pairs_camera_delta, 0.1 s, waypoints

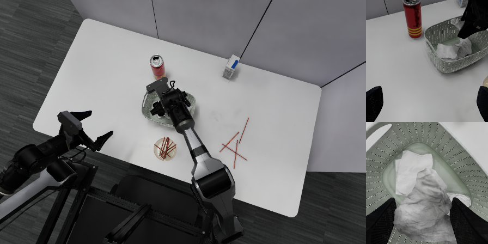R -63 -71 852, -15 -4 99, 85 -51 11, 55. L -286 6 736, 53 -43 73, 75 65 -16, 99. Camera 945, 0 -22 -98

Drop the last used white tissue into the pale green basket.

R: position x=-12 y=-6 z=+10 rotation rx=+2.0 ry=-0.9 rz=+1.2 grip=-41 | L: position x=+0 y=-1 z=+0 rotation rx=-0.1 ry=+0.3 rz=+0.0 grip=+1
